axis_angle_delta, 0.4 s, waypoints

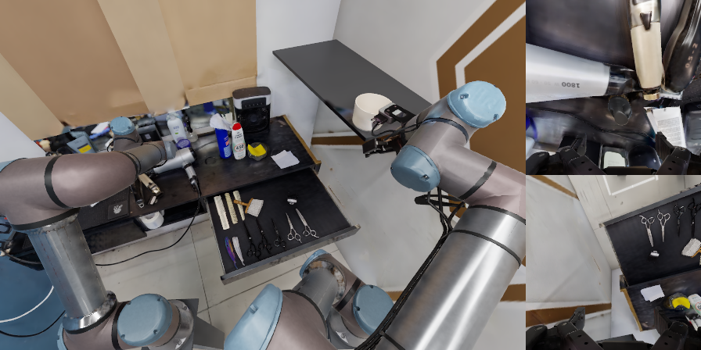R 370 -369 438, 49 -2 -87, 3 100 -1, 88. L 707 576 97, 34 24 -91, -58 82 0, 88. Camera -88 -5 921, 62 -2 -78, -3 -100 0

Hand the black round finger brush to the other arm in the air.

left position: 0.0 0.1 -1.1; rotation: 0.00 -0.01 1.00 13.5; gripper: 4.7
